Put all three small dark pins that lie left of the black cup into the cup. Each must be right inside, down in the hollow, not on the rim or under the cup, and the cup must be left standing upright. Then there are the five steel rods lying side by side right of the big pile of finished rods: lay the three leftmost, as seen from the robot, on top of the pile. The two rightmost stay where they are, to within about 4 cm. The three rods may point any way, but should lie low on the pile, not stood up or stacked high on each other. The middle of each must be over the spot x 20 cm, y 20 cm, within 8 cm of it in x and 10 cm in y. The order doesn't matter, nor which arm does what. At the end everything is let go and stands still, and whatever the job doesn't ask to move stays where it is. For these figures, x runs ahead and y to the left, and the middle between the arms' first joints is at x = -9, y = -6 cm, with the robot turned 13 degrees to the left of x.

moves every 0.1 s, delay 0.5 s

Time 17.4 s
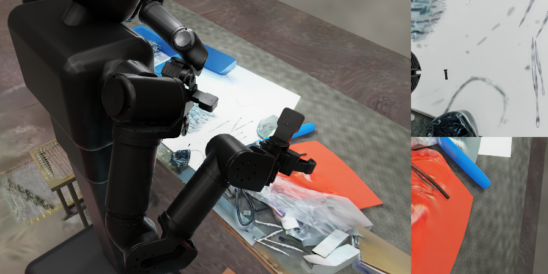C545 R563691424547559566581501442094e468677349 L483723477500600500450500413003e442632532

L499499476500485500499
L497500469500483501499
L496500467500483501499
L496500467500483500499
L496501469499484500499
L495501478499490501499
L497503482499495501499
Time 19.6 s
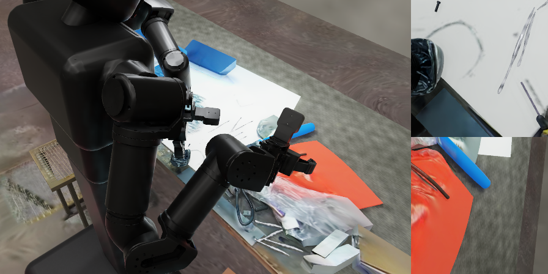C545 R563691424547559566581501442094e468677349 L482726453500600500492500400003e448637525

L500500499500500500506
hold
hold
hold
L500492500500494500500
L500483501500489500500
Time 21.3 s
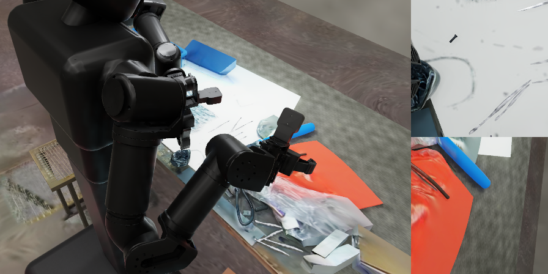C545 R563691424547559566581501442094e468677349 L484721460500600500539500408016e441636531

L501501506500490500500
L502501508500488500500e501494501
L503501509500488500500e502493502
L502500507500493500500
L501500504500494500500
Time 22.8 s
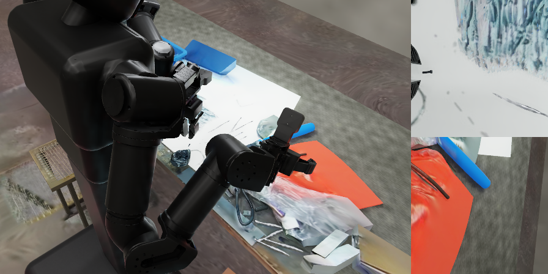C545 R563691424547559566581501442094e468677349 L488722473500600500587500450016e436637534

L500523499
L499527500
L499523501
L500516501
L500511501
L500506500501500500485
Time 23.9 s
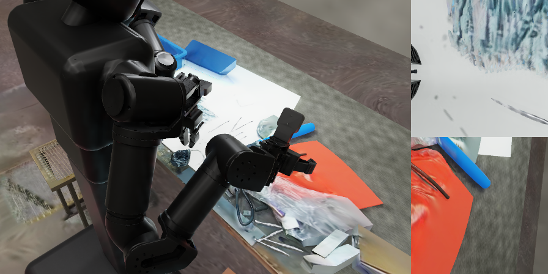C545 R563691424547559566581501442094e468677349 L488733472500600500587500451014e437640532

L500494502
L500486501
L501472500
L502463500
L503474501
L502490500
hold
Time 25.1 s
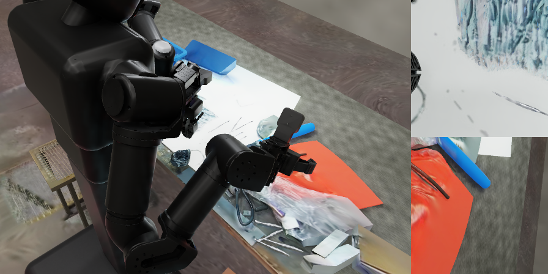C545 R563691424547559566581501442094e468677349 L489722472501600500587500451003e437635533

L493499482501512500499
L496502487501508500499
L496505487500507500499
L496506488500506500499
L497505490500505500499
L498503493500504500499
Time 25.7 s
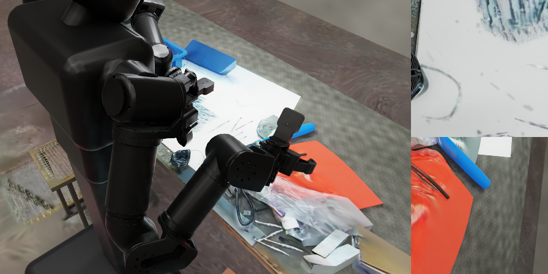C545 R563691424547559566581501442094e468677349 L485721462500600500573500432003e442635531

L499505497
L500507498
L500508499
L500508499
L500508499
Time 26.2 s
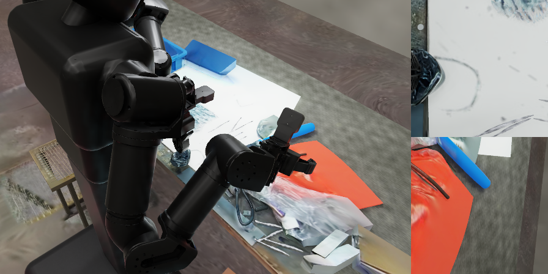C545 R563691424547559566581501442094e468677349 L483723456500600500565500424003e445635528

L500505499
hold
hold
hold
L501500499500500500514
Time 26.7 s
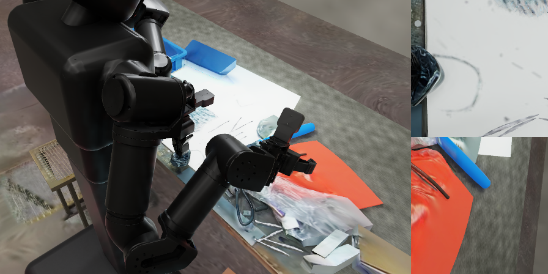C545 R563691424547559566581501442094e468677349 L482726456500600500565500424003e446636527

L500500499500500500508
L500500500500500500506
hold
hold
hold
L505488507500500500508
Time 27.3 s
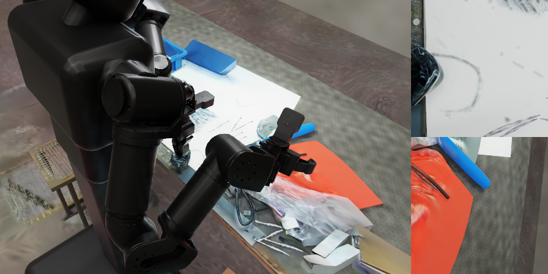C545 R563691424547559566581501442094e468677349 L482727455500600500564500424007e446637527

L510475514500500500508
L520479523500500499507
L524492527
L525499532
L518498522
L518498522
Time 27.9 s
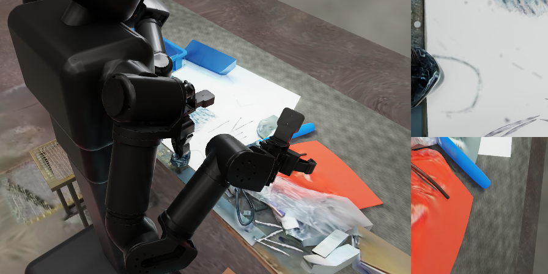C545 R563691424547559566581501442094e468677349 L483724457499600500564501423013e445636527

L520499525
L525499533e493500505
L517498522e495504503
L516501521
L520504524500501500500
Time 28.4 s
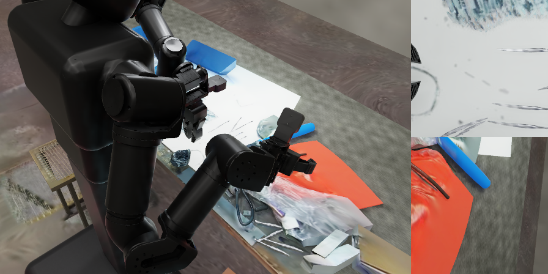C545 R563691424547559566581501442094e468677349 L492721468499600500564500423018e443630532

L524504529
L517501520e500504499
L513501516e499507499
L512503514
L513503516
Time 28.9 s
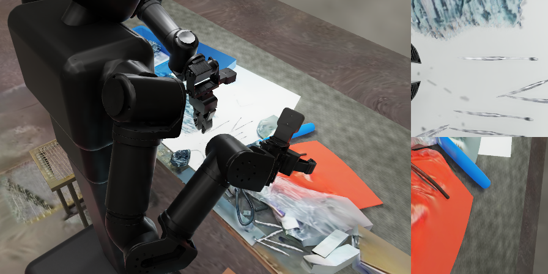C545 R563691424547559566581501442094e468677349 L501721480499600500563500422018e441629533

L511502512
L509501510
L506500506
L505500504e499506499
L505500504e499507499
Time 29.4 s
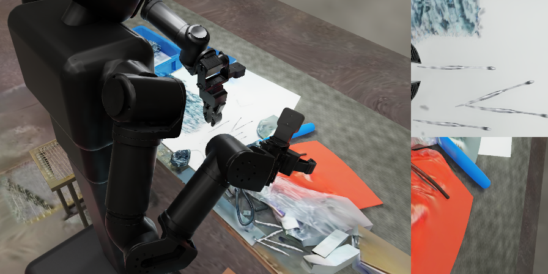C545 R563691424547559566581501442094e468677349 L509723490499600500563500422018e442630532

L505501505
L505501507
L506500506
L504500503
L502499501
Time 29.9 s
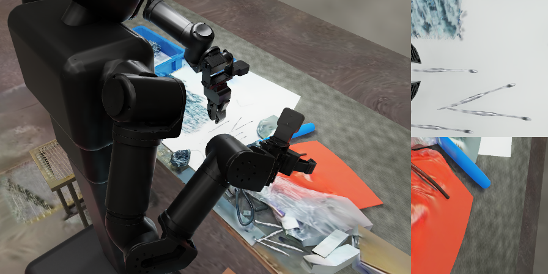C545 R563691424547559566581501442094e468677349 L512724494500600500563500422018e443631531

L502499500
L502499500
L502499499
L501499499
hold
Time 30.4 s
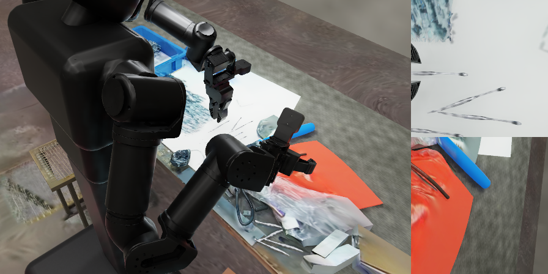C545 R563691424547559566581501442094e468677349 L513724496499600500563500423018e443632531

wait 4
L501502500
L501505500
L500508500
L498509499
L498509499
L499509500500501500500
L499510500e498510497
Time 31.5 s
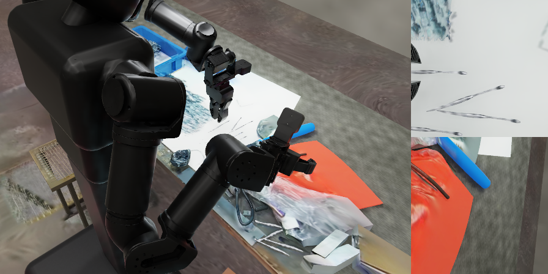C545 R563691424547559566581501442094e468677349 L514725496500600500563500423018e443632530

L498510500e498511497
L498509498
L499506500
L500505499
L500506500
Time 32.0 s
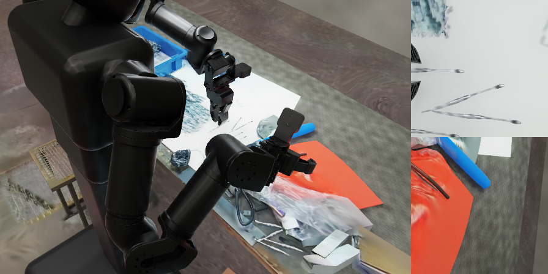C545 R563691424547559566581501442094e468677349 L514728496501600500563500422018e444633530

L499506500
L498505500
L498505500
L499505500
L499505500
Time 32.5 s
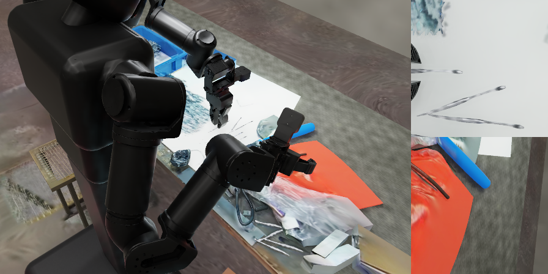C545 R563691424547559566581501442094e468677349 L514731496501600500563500422018e443636529

L499505500
L498505500
L500500500
hold
hold
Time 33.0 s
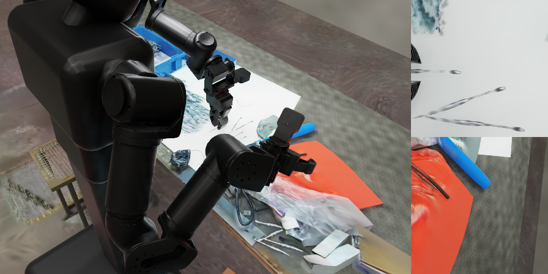C545 R563691424547559566581501442094e468677349 L514733496501600500563499422018e444637528

hold
L499501500500500500482
L499501500500500500482
L500501500500500500488
hold
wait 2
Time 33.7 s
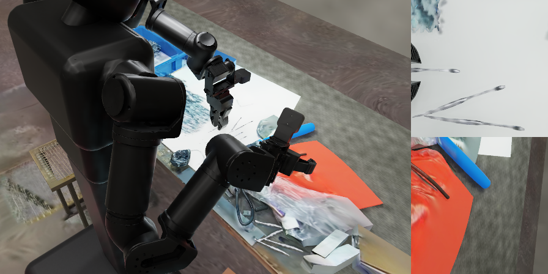C545 R563691424547559566581501442094e468677349 L514733496501600500563500422016e444637528

L499494500
L499487500
L500474500
L501465500
L502476500
L502491500
hold
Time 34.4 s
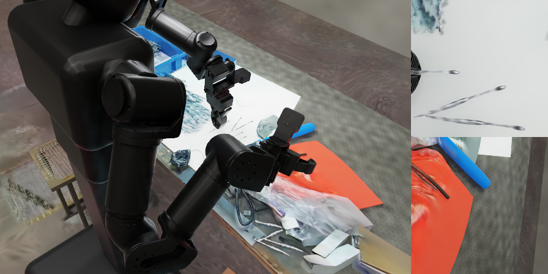C545 R563691424547559566581501442094e468677349 L514732496500600500563500422005e444637528

hold
L487499509
L475499518
L480499517
L480499514
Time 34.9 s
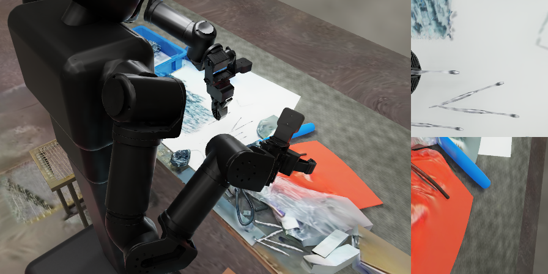C545 R563691424547559566581501442094e468677349 L514723496501600500563500422005e442632531

L475499517
L470500523500499500497
L480499514
L480499514
L475498517
L469499523
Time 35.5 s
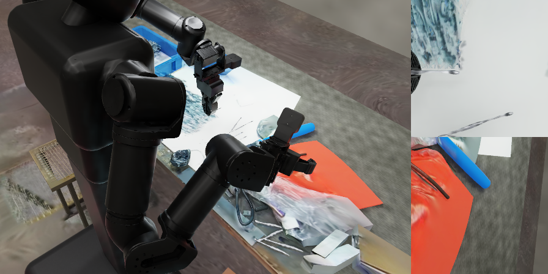C545 R563691424547559566581501442094e468677349 L505722503500600500563500422005e433631537

L480499514
L480499514500499500497
L475499517
L469500523
L480499514
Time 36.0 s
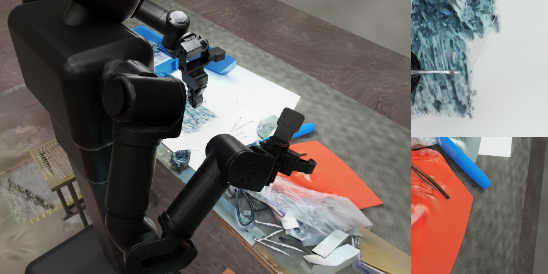C545 R563691424547559566581501442094e468677349 L492722512500600500564499423005e420629543

L480499515
L475499517
L472499521
L482499513
L486503511e485504499
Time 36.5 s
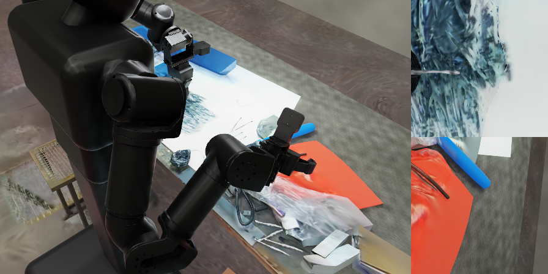C545 R563691424547559566581501442094e468677349 L480721521500600500564500424005e407627546

L487506509e487506498
L487507508
L491506507
L492505507
L495503504
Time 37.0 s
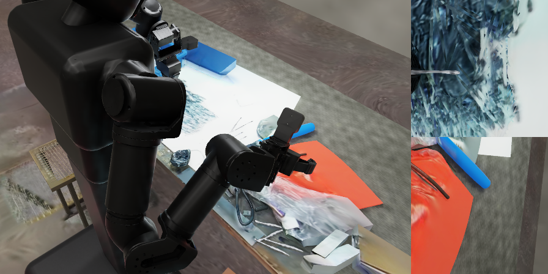C545 R563691424547559566581501442094e468677349 L469721529500600500564500423005e396625547

L497505502
L498507502
L497509502
L498508501
L498507500
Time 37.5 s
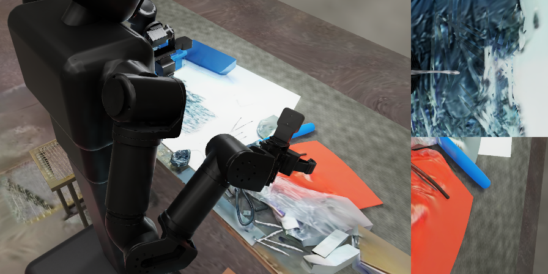C545 R563691424547559566581501442094e468677349 L464723532501600500564499423005e392626547

L499504500
L500502500
hold
hold
L500501500500500501515
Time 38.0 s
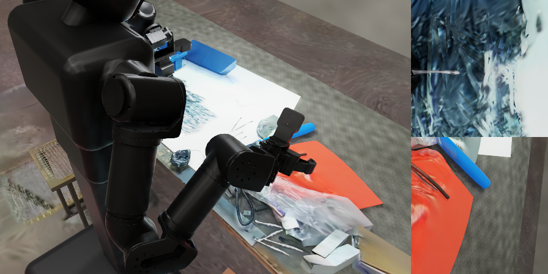C545 R563691424547559566581501442094e468677349 L463726533501600500564499423005e391627547

L500501500500500501515
L499501500500500500512
L499500500500500500505
hold
hold
hold
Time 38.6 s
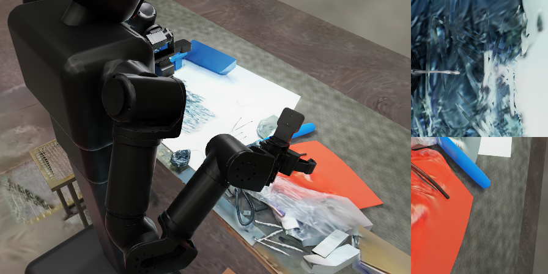C545 R563691424547559566581501442094e468677349 L463727533500600500564500423009e392627547

L505487496
L511474493501500499500
L526480490501501497500
L533492486501502497500
L534499484
L534499484501501499500
L534500484502501498500
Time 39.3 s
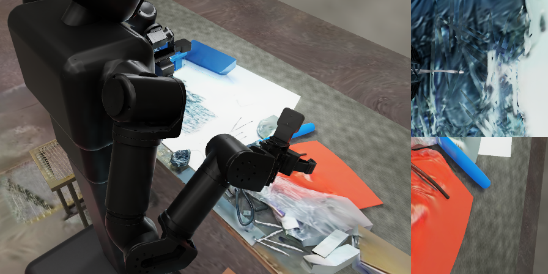C545 R563691424547559566581501442094e468677349 L464724532499600500564500424018e393627547

L534500483e529512494
L534500484501502499500e529512493
L535500484
L534500484501501498500
L534500484
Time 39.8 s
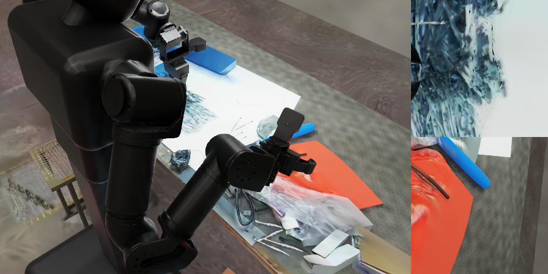C545 R563691424547559566581501442094e468677349 L479721524503600502563500422018e404628546

L533500484501501498500
L534500484
L534501485501501498500
L535502484502501498500
L534503485
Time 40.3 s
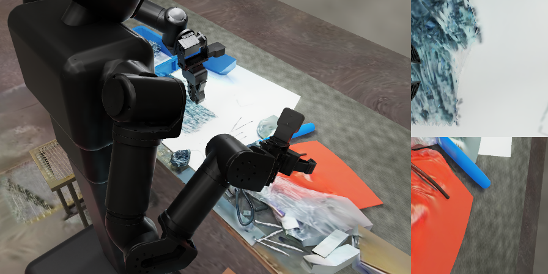C545 R563691424547559566581501442094e468677349 L496721516505600504561500421018e420632542

L534504484501501499500
L533504485501501498500
L530504485
L518503492
L515503494501501500500
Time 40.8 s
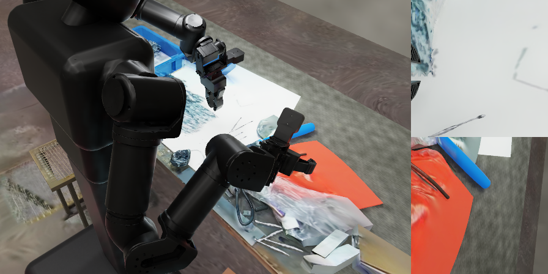C545 R563691424547559566581501442094e468677349 L513721508508600506559500419018e435634536

L515503494
L516502492
L513501496501500499500
L511501496
L507500498
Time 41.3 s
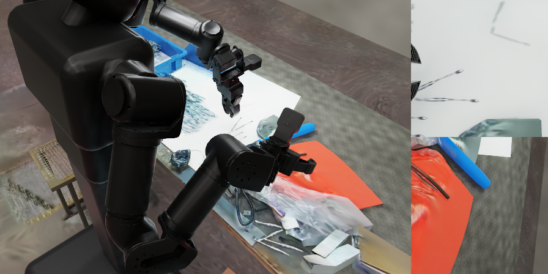C545 R563691424547559566581501442094e468677349 L526723501510599507558500419018e447635526

L506500498
L506501499500501499500
L508501496
L507501498
L507500498
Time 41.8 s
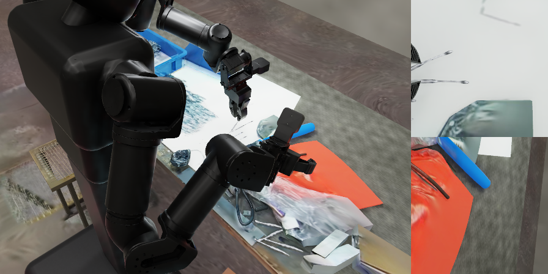C545 R563691424547559566581501442094e468677349 L532724498510599508557500418018e452635521

L504500500
Le499505499
Le498505500
hold
hold
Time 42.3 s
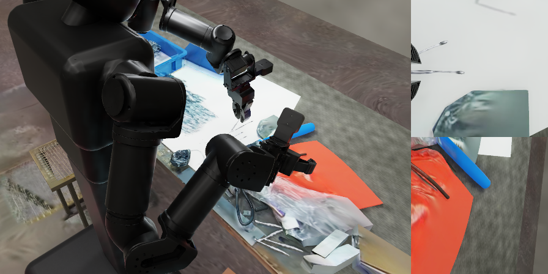C545 R563691424547559566581501442094e468677349 L535724496511599507557500418018e455635518

hold
hold
hold
L500509502
L500519503
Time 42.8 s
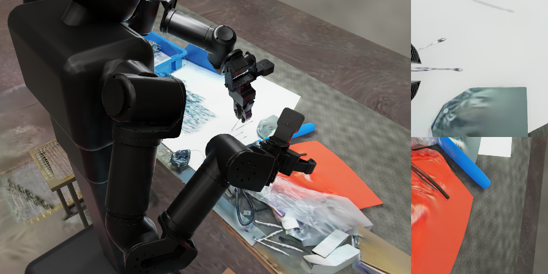C545 R563691424547559566581501442094e468677349 L536724496511599507556500417018e455636517

L499521501
L499518499
L500512499
L499509498
L500504499500500500490
L500502498500500500490
L500501499501500500493e498505499
hold
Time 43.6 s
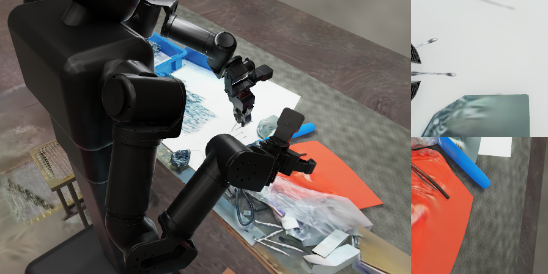C545 R563691424547559566581501442094e468677349 L536731498511599508557500418018e456639515

L499501497
L499501498
L499501498
L499501498499500500495
L499501498499500500495
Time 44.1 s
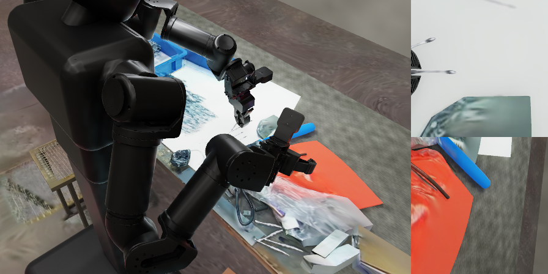C545 R563691424547559566581501442094e468677349 L536733498511599509557501418006e456640514

L499501498
L499501498
L499501498
L499494498
L499487498
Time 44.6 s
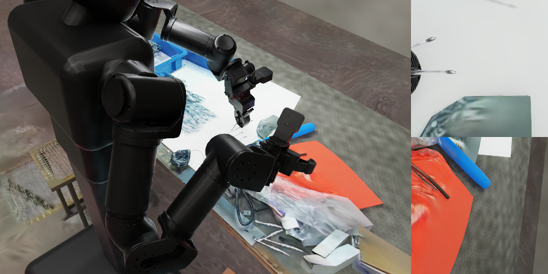C545 R563691424547559566581501442094e468677349 L536733498511599508557500418005e455640514

L501474500
L503464501
L504474501
L504489501
L501498501
L501499501
L501499501
